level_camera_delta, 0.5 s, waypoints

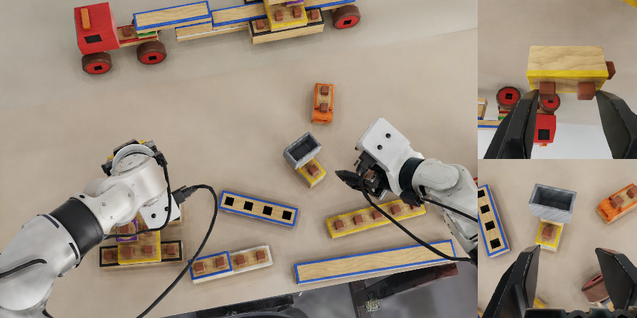R 169 822 269, -57 71 41, 59 1 81, 47. L -163 822 275, -24 87 44, -88 -1 -47, 45. Camera 929, 0 95 32, 100 0 0

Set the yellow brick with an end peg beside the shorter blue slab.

R500500500500500500501 L584508508500458499455
